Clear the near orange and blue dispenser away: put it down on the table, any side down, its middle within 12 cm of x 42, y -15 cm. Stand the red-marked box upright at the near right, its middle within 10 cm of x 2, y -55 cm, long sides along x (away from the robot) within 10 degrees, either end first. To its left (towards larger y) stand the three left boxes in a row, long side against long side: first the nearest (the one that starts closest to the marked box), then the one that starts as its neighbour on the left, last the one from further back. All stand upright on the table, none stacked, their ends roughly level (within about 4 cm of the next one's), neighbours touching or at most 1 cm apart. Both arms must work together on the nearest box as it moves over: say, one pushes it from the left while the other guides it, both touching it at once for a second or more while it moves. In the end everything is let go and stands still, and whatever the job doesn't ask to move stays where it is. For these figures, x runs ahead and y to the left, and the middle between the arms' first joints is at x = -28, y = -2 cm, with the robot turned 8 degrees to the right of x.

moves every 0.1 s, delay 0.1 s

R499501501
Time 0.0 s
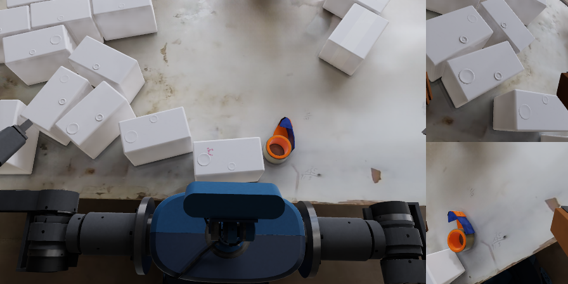C571 R632674305501582557575537445068 L389674316507564577587459526069

R496504506498501502500
R491507511496501503500
R486512516494501505500
R481517521493501506500
R477522524492502507500
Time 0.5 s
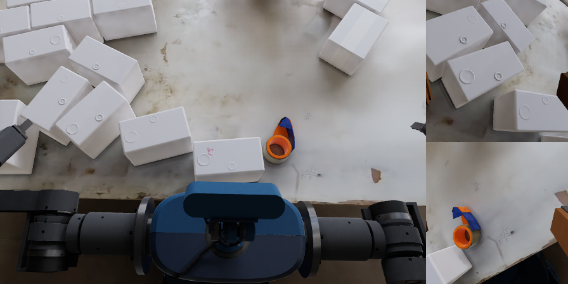C571 R627678311496585553572539443068 L388674316507564577587459526069

R474528525490502509500
R470534526488503510500
R467540525487504511500
R465545523486504511500
R463549520485505512500
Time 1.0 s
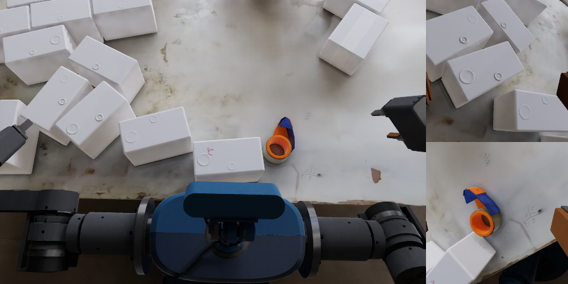C571 R612695325481591537561540432068 L389674316507564577587459526069

R461553516484506512500
R461556510483506513500
R461557505482507513500
R462557500482508512500
R463555494483508511500
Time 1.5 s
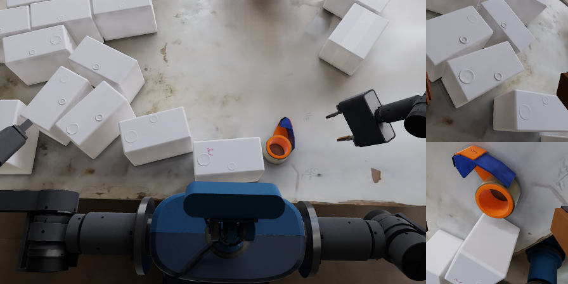C571 R591722332461591514543532415068 L389674316507564577587459526069

R464553490483509510500
R467549487483509509500
R470544485484508509500
R474538484486508508500
R478532485488507506500
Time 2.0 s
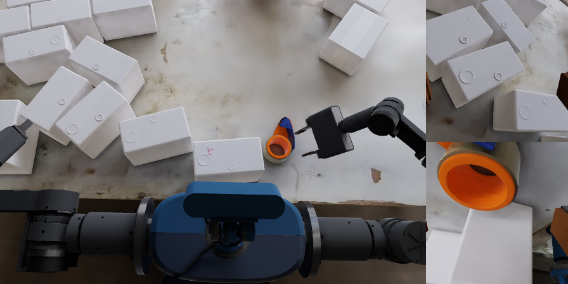C571 R573747327445583497523512404068 L389674316507564577587459526069

R483525487490506504500
R488518490492504503500
R493511493496502502500
R498505497
R501502499
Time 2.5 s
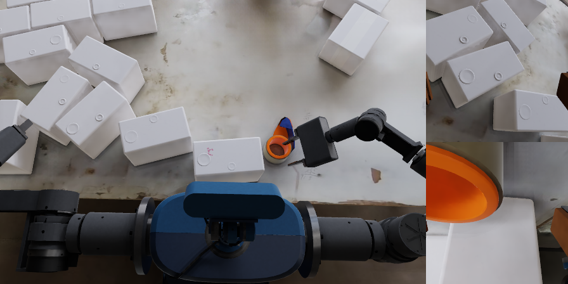C571 R565756322438578491516502401068 L389674316507564577587459526069

hold
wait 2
R497506499
R493510498
R491512498
R492512498
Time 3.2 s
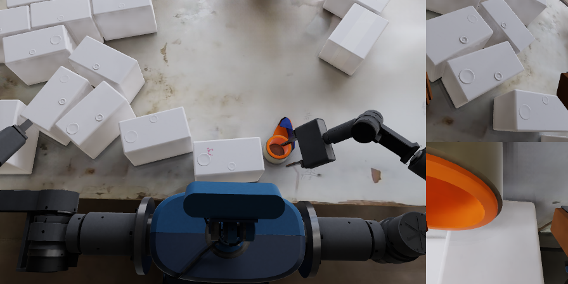C571 R564759322438578492515501401068 L389674316507564577587459526069

R494510498
R493510498
R492511498
R492511498
R493510498
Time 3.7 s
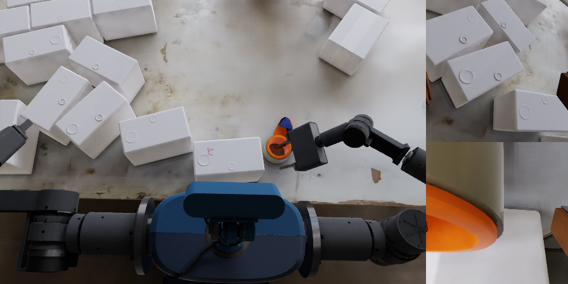C571 R560764321438578491515501401068 L389674316507564577587459526069

R494509499
R496506499
R499502499499500500460
R500501500499500500460
R500501500500500499460
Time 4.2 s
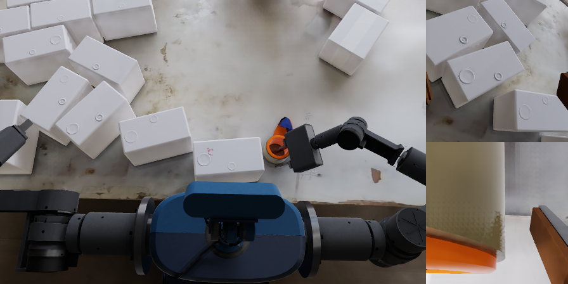C571 R558767321438578491515501401039 L389674316507564577587459526069

R500500499500500499468
R500500500500500500481
R500500500500500500481
R500500499500500500481
R500494500
R500488500
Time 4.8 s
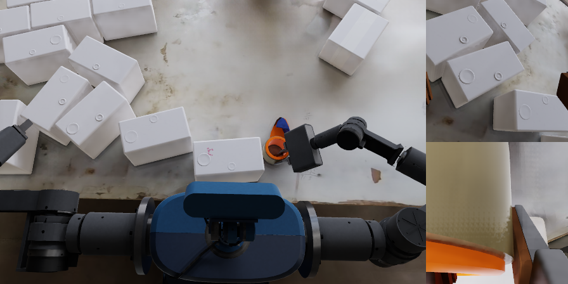C571 R558767321439578491515500401020 L389674316507564577587459526069

R500486500
R500486501
R500486501
R500485500
R500491500
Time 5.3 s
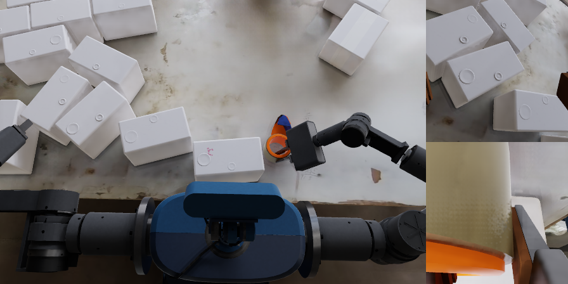C571 R558760321439578491515500401020 L389674316507564577587459526069

R500497500
hold
hold
R499501503
R497501512500502500490
R494502522500505500490
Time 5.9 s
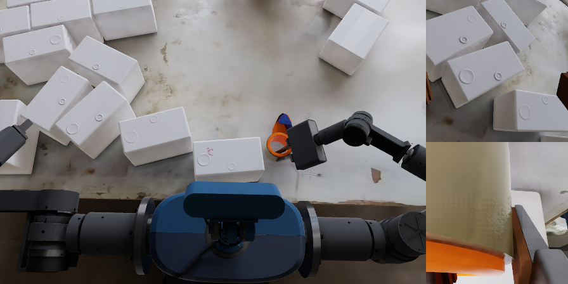C571 R558759322438578491514500401020 L389674316507564577587459526069

R491503532500507500490
R488503541501508499490
R484503548501509499490
R480503553501511500490
R476503556500512500490
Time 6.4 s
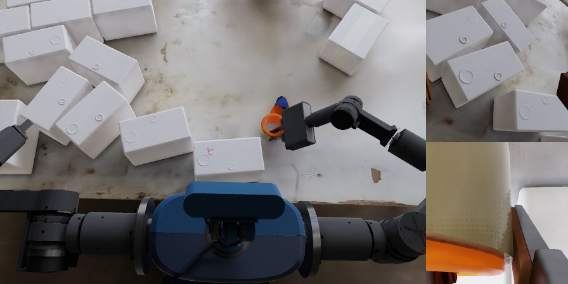C571 R553760343439579501498500400020 L389674316507564577587459526069

R473503558500512501490
R470501558501513501490
R468500556501514501490
R465499552501513501490
R464498548501513501490
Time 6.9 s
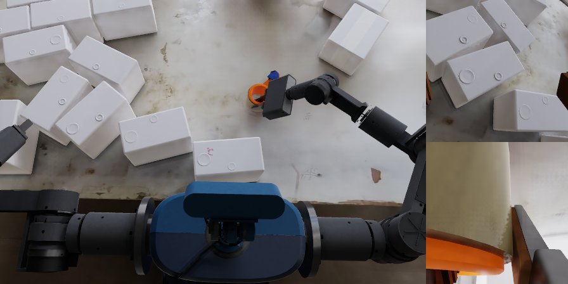C571 R540761374440578517473500404020 L389674316507564577587459526069

R464497543501512502490
R465496537501512502490
R467496531501511502490
R470495525502510502490
R473495520501509502490
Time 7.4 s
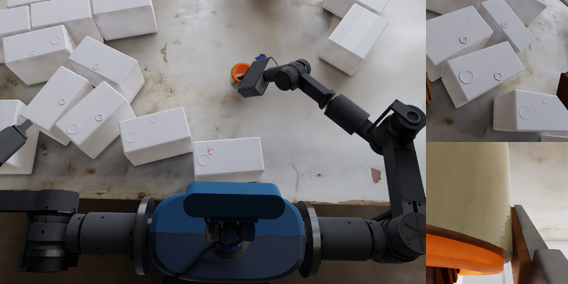C571 R524760396443576532451500413019 L389674316507564577587459526069

R477495516501507502490
R481496511501506502490
R487497508501504501490
R492498504
R497499501
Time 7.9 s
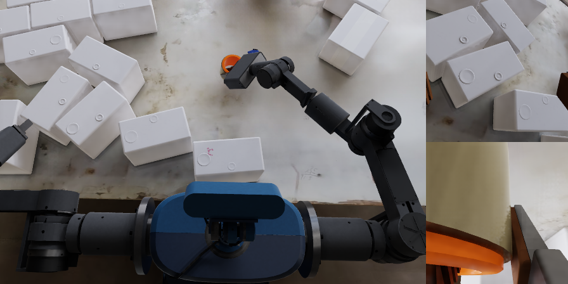C571 R515758403445574539441500419019 L389674316507564577587459526069

hold
hold
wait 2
R500506500
R500512500
R500515499
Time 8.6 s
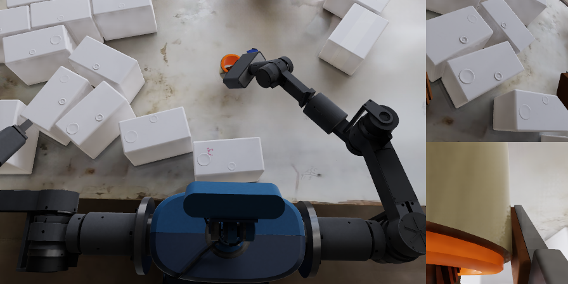C571 R514759404445574540441500419019 L389674316507564577587459526069

R499514500
R500513500
R499512499
R500507500500501500540
R500502500500501500540
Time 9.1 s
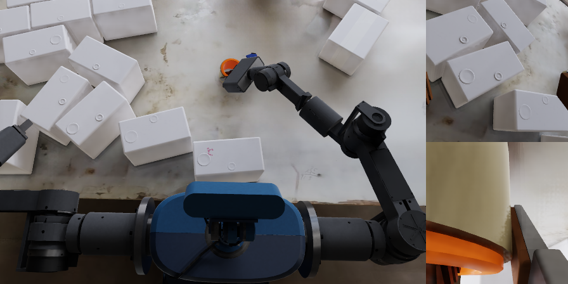C571 R514765404445574540441500419027 L389674316507564577587459526069

R500500500500500500534
R500500500500500500510
hold
hold
hold
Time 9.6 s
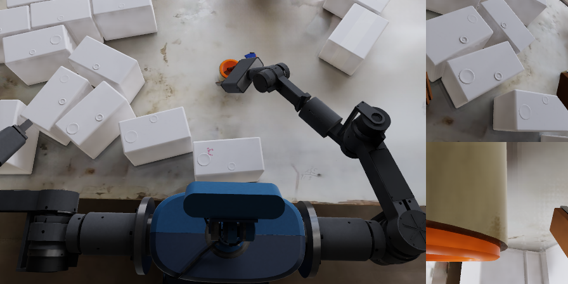C571 R514765404446574540441501419068 L389674316507564577587459526069

hold
R503496497
R506491495
R510489496
R510489496
R509490496
R509490496
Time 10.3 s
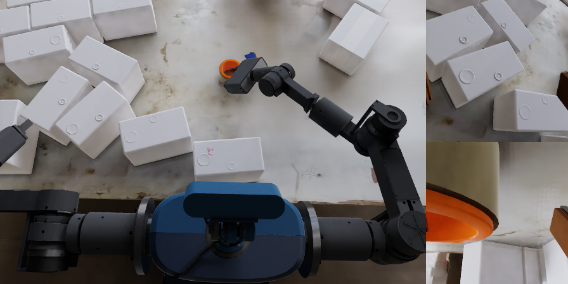C571 R517761400445574540441500419068 L389674316507564577587459526069

R509490496
R509490496
R509489495
R509489495
R506494498
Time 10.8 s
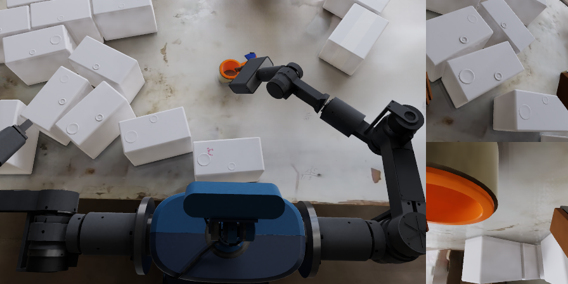C571 R521756398445574540441500419068 L389674316507564577587459526069

R502498500
hold
hold
R495496497500498500500
R482486486502492499500
R466473471505484498500
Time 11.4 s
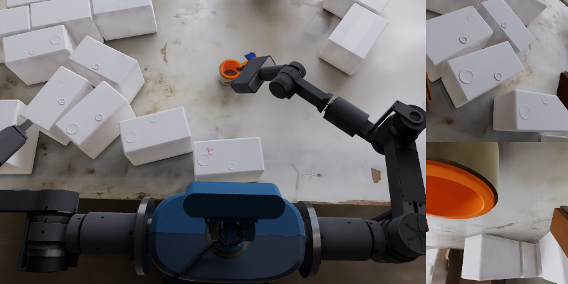C571 R520753396445574539443501418068 L389674316507564577587459526069

R453462454507476496500
R447456437509470494500
R447456422511465493500
R453462409512462491500
R464470401512460489500
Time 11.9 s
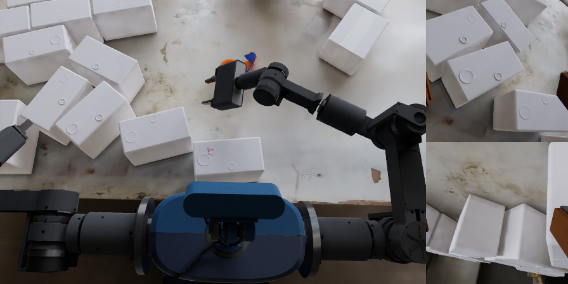C571 R495734366437575519493519402068 L389674316507564577587459526069

R477481399513458488500
R491491401512459487500
R503500410511463487500
R512506423509467487500
R517509439507472488500
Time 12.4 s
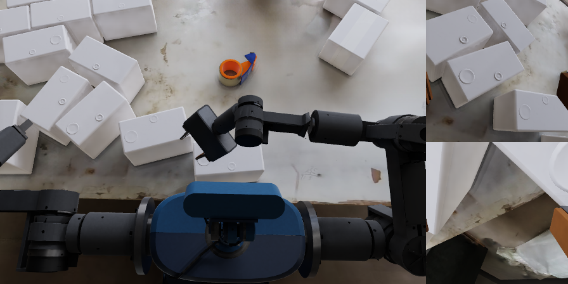C571 R487728316452588494565531430068 L389674316507564577587459526069

R516509456506479491500
R510506475503489495500
R504502491501496498500
hold
hold
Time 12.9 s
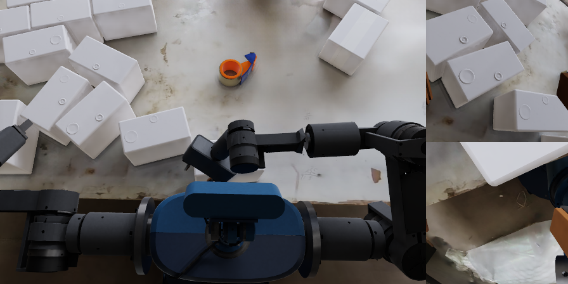C571 R491731300465593489583526451068 L389674316507564577587459526069

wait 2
R500506500 L501501502498499499500
R500513500 L501501505497498499500
R499515499 L501501506496498499500
R499514499 L502501506496498499500
R500509499 L501501504
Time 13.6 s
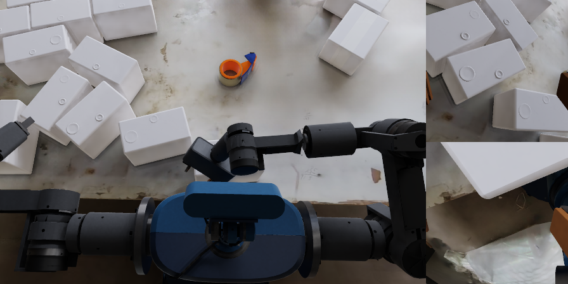C571 R491735300465593489584526452068 L389675318506567574586459530069

R500509499 L501502504497499499500
R499512500 L502502506496498499500
R499514500 L503502507496498499500
R499515499 L503502506496498499500
R499509499 L501502504
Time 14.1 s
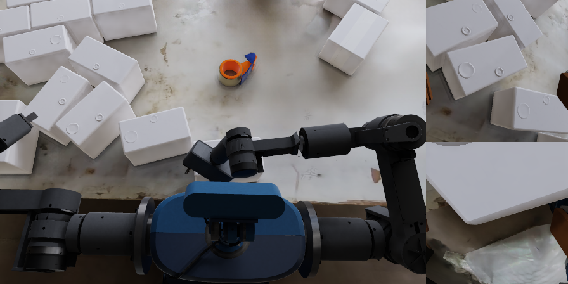C571 R491741300465593489584526452068 L390676321505572570585460535069

R504504503 L501502504498499500500
R508503509 L503502506497499499500
R508503510 L503502506496499499500
R506502511500503499500 L503503506496498499500
R505501513500505499500 L503504506497498500500
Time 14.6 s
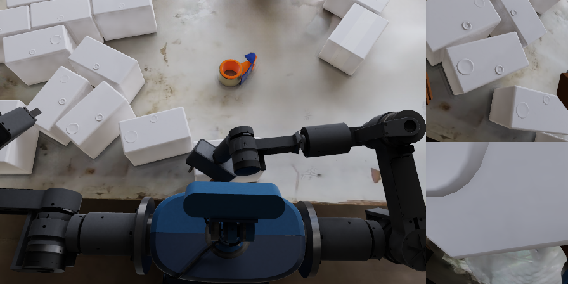C571 R493744302465593489584526451068 L392677323505575566583461539069

R505500514500506499500 L503504506497498500500
R504500514501506499500 L503503507496498499500
R504500514501506499500 L503503507496499499500
R504500513500505499500 L503503506497499499500
R505500513500505499500 L503504506497498500500
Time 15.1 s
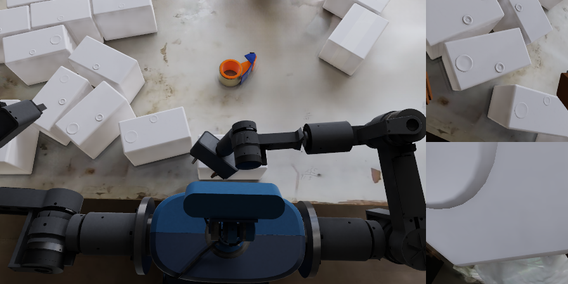C571 R496744309466594493579524444068 L393679326504579561581462544069

R505500513500506498500 L504505506497498500500
R505500514500506498500 L504505506497499499500
R505500514500506499500 L504505506497499499500
R506500514500506499500 L504505507496498500500
R505499512501506499500 L504504506497498500500
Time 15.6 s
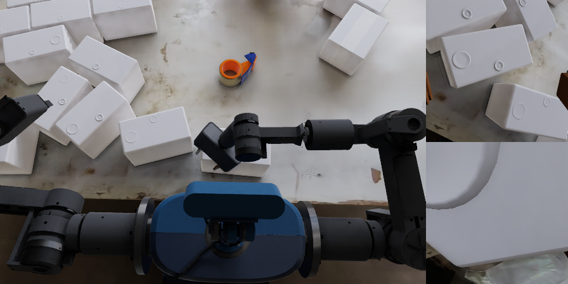C571 R498744316468595497573522435068 L395681330502583556580464549069

R505499512501506499500 L504505506497499499500
R506500513500506499500 L504505506497499499500
R507500513500506498500 L504505506497498500500
R507500513500506498500 L504506506497498500500
R506500513500506499500 L504506506497499500500
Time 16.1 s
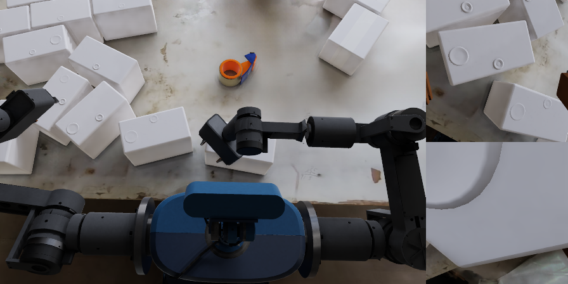C571 R502744322470595500566521428068 L398684333501586552578467553069

R506500512500506499500 L503505505497499499500
R506500511500506499500 L504505505497499499500
R507500512500506499500 L504506505497499500500
R508500513500507498500 L504506505497499500500
R508500513500507498500 L505506505497499499500
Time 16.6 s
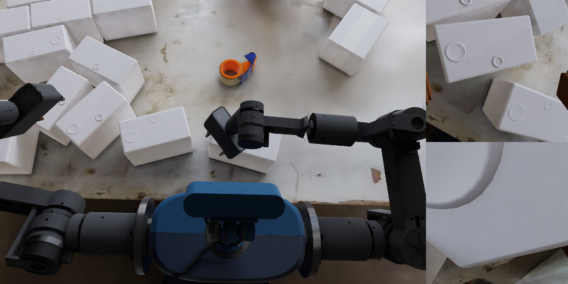C571 R505744328472596504558520421068 L400687335501588547577469557069

R508500512500506499500 L505506506497499499500
R506500510499505499500 L504505505
R507500510499506499500 L504506504498499500500
R508500510500506499500 L504506504497498500500
R509499512500507498500 L504507505497498500500
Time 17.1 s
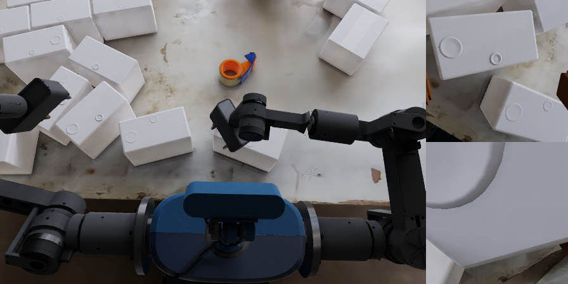C571 R509743334475597506549518415068 L402690338501590543575471560069

R509499512500507498500 L505507505
R509500511500506499500 L505507505498499500500
R507500509499505499500 L503505504497499500500
R508500509499506499500 L503505504497499500500
R510500509500506499500 L505507504498499499500
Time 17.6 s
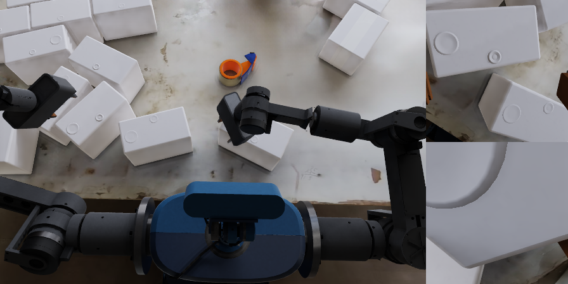C571 R514743340478597508539516410068 L404693340500592539574474563069

R511500510500507499500 L505508504498499499500
R510500510499507498500 L505507504497499500500
R510500510499507498500 L505507504497499500500
R508500508500505499500 L504506503
R508500507500505499500 L503506503498499500500
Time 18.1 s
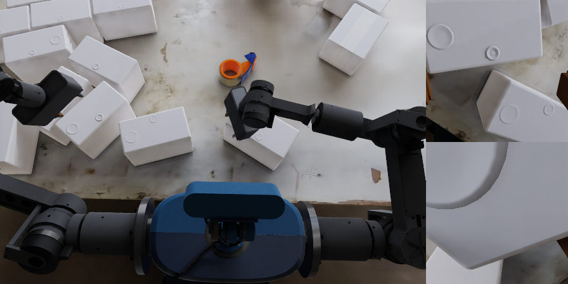C571 R519743344482598509529514405068 L407697342500594534572476565069

R510500508499506499500 L504507503
R512500509499507499500 L505508503498499500500
R512500509499507499500 L505508504497499499500
R512500509499507499500 L505507504497499499500
R509500506499505499500 L504505502
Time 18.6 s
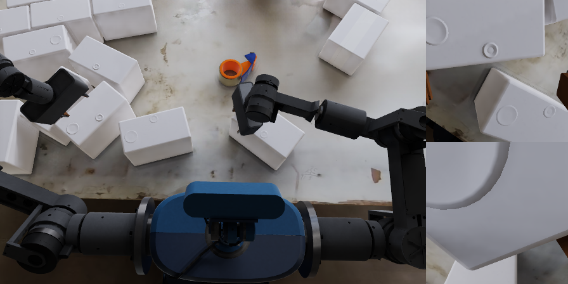C571 R524743348484598510518513402068 L409701344500595531571478567069

R509500506499505499500 L504506502498499500500
R511500507499506499500 L504507503
R513500507499507499500 L505508503498499500500
R513500507500507499500 L505508503497499500500
R513500508500507499500 L505508503
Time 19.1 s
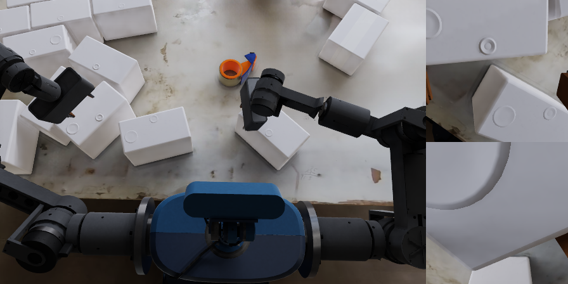C571 R530743352487599510507511401068 L412704345500596527570481569069

R509500506499505499500 L504506502498499500500
R509500504499505499500 L504506501
R512500505499506499500 L504507502498499500500
R514500506499506499500 L504508502498499500500
R514500505499506499500 L505508502498499499500
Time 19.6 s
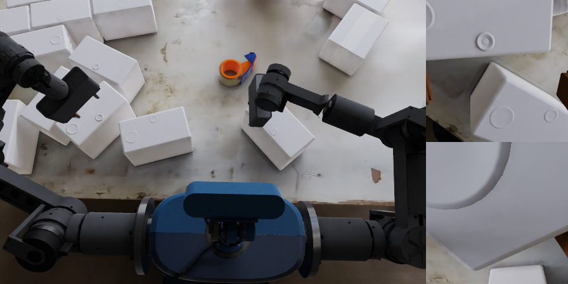C571 R536743354490599510497509400068 L414708346499597524568483571069

R514500505499507499500 L505508502498499499500
R511499505499506499500 L504506502
R511499504499505499500 L504506501498499500500
R513500503499506499500 L505508501497499500500
R514500504499507499500 L505508502
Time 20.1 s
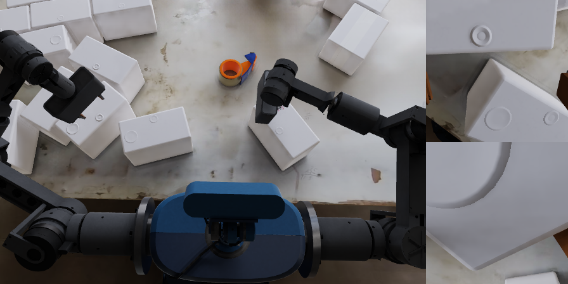C571 R543743357493599509486508401068 L416711347500598520567485573069

R514500504499506499500 L505508502498499500500
R514500504499506499500 L505508501
R512500503499506499500 L504507501498500500500
R512500502499506500500 L504506501498499500500
R514500502499506500500 L504507501498499500500
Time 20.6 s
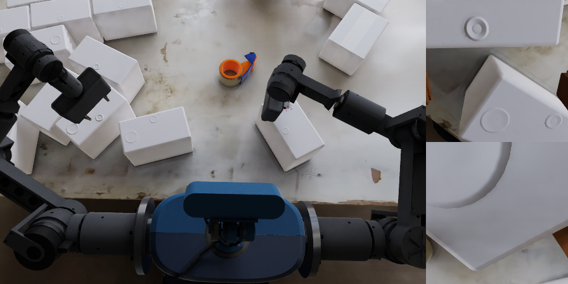C571 R549743358495600508475506403068 L419715347499599517566488574069

R515500502499506499500 L505508501498500500500
R514500502498506499500 L505508501498499499500
R514500502498506499500 L505508501498499499500
R513500502499506499500 L504507501
R514500501499506500500 L504507500498499500500
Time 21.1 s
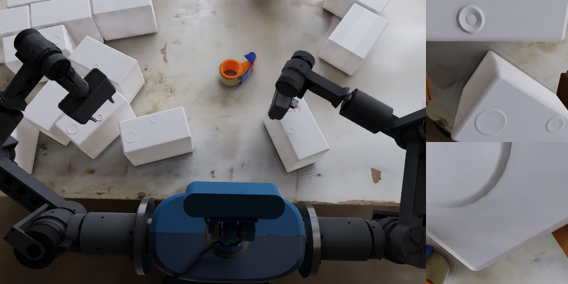C571 R557742359497600506465504406068 L421719348500599513565490575069

R515500500499506500500 L505507500
R515500500499506499500 L505508500498499500500
R514500501499506499500 L505508500
R514500501499506500500 L505508500498500500500
R513500500499505500500 L504507500498500500500
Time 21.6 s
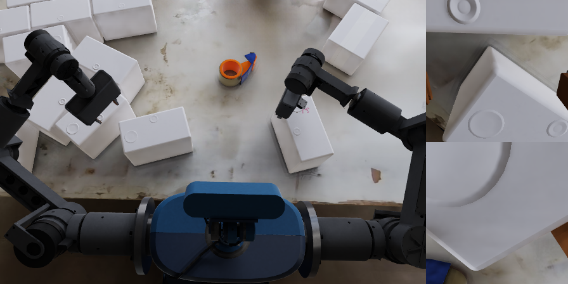C571 R564742359498600504455503411068 L424723348500600510564493577069

R514500499499505500500 L504507500498499500500
R514500499499505500500 L505507500
R515500499498506499500 L505508500498499500500
R514500499498506499500 L504508500
R512500499499505500500 L504507500498499500500
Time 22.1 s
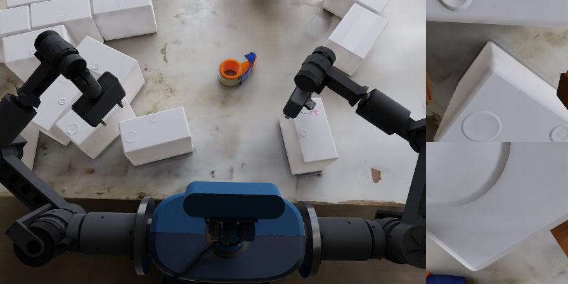C571 R571742358499600502446501416068 L426727347500600507563495578069

R511500499499504500500 L504506500
R509500499499503500500 L503504500
R504496501 L503504499499500499500
R500493502 L503504499
R499493502 L502504500499500500500
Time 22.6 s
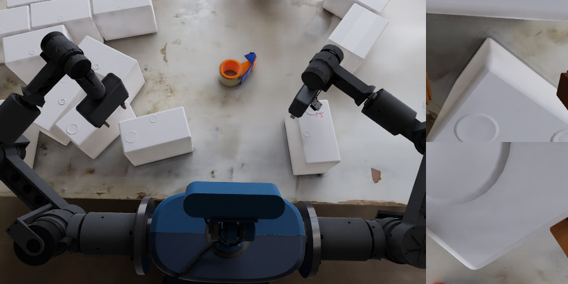C571 R575742358499600500442500419068 L428730347500600505562496578069

R498494501 L502504500
R499494501 L502503500499499500500
R499495501 L502503500
R499495501 L502503500
R499495501 L502502499
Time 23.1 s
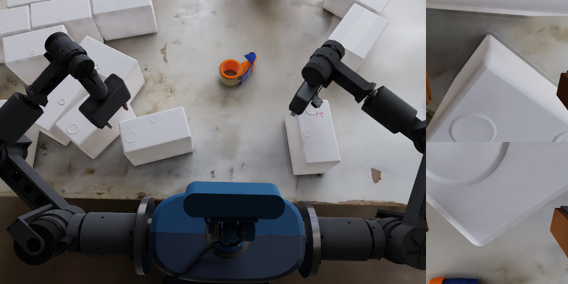C571 R575739359499600500441500419068 L429731347500600503561498579069

R499496501 L501502499499500500500
R499497501 L501502500
R499497501 L501502500
R499497501
R499497501 L501501500
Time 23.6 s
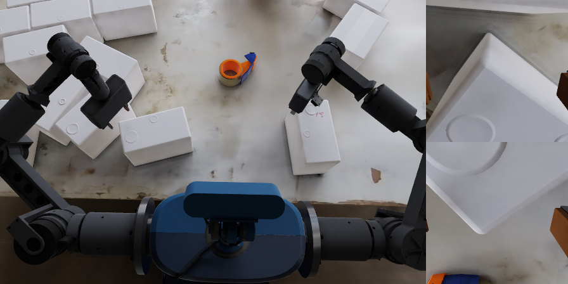C571 R574737359499600500441500419068 L429732347500600502561498579069

R500498501 L501501500
R500498501 L501502500499500500500
R500498500
R499498500 L501501500
R499497501 L501501500
